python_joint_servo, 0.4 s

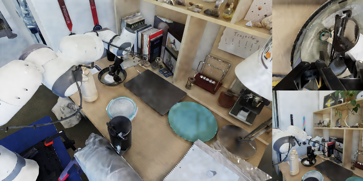R joints 4 65 23 -55 -5 106 -74, 689 271 50, -25 23 -94, -97 -5 24, 41. Camera 273 -454 744, 44 53 -72, 77 -64 0
arm.servo_j([0.062, 1.134, 0.407, -0.956, -0.084, 1.856, -1.300])
arm.gripper.move(0.041)

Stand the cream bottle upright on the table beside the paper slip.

arm.servo_j([0.063, 1.138, 0.405, -0.931, -0.083, 1.852, -1.300])
